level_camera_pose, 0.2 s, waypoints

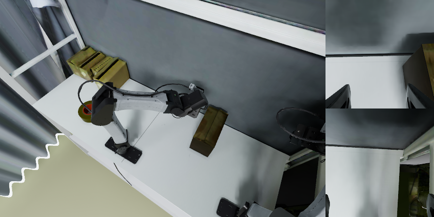R 502 543 228, 25 87 43, 88 -2 -48, 98. L 145 675 476, 39 69 61, 84 -1 -54, 56. Camera 851, 0 83 56, 100 0 0
R626636307525587543588498452098 L536669369539569561584499446056

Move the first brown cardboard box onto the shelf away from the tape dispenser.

R625636307 L540676370552564556579488440056
